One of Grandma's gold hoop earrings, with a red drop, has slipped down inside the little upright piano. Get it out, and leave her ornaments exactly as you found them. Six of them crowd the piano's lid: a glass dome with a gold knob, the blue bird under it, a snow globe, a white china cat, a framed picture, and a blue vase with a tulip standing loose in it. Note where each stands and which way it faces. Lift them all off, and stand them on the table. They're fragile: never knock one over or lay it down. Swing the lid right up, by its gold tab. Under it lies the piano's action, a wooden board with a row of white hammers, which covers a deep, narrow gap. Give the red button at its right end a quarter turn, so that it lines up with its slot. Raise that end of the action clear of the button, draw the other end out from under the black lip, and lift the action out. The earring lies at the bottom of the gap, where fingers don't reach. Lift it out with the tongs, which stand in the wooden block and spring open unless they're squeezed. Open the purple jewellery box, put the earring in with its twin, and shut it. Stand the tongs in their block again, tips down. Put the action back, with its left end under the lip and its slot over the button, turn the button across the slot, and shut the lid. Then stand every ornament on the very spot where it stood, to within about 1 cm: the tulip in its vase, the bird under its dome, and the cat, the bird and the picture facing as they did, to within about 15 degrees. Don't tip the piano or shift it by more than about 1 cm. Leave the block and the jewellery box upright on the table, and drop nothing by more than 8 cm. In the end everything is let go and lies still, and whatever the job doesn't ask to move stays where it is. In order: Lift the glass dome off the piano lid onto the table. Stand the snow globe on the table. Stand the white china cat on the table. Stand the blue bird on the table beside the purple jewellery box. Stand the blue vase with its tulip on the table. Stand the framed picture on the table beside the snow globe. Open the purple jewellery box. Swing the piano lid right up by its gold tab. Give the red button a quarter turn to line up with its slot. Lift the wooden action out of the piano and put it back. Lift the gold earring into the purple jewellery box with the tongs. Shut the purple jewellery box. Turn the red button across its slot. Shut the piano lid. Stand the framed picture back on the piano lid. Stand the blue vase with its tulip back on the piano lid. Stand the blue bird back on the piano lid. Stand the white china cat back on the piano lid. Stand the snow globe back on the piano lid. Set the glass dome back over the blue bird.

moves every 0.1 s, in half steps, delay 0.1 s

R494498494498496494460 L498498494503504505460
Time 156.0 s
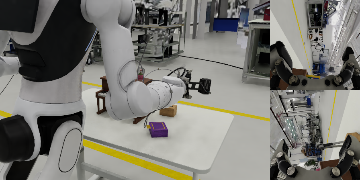C518 R565585551548513587491599491123e495563429 L422576641556511582507401508123e342557524

R489496490495490489460 L497496485508510509460
R476490489491482479460 L495490474514518515460
R470484486492476472460 L493490467517522520460
R463482491490474470464 L498488463520524523463
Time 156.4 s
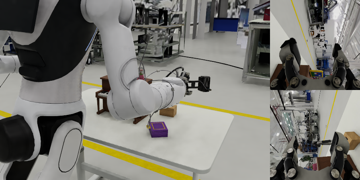C518 R561583549541511591502599487072e497561425 L422574637563509577515401500073e337554525

R463482495488476470479 L504488462521524525478
R461478499489474469493 L509486463521524525492
R460480500490472470500 L512486464520524523500
R461480499489474472500 L515484464521524522500
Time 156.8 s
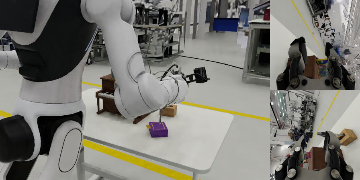C518 R554579549526510596526595483044e503556419 L423571629574510567530406481044e329548526

R462478501489474472500 L518486465521524522500
R462476501490474470500 L518486465520526523500
R463478502489474469500 L518486465520526523500
R461478502489474469500 L516484466520524523500
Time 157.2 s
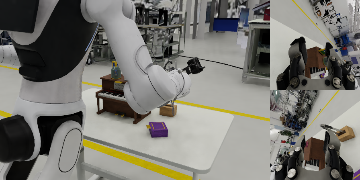C518 R546575549511514598548586482044e510550416 L427568622583514555539416462044e324542530

R462476501490474470500 L518486465520524523500
R462478501490474470500 L519484466521524522500
R463478502489474469500 L519484466521526522500
R462476503489474469500 L520484465521526525500
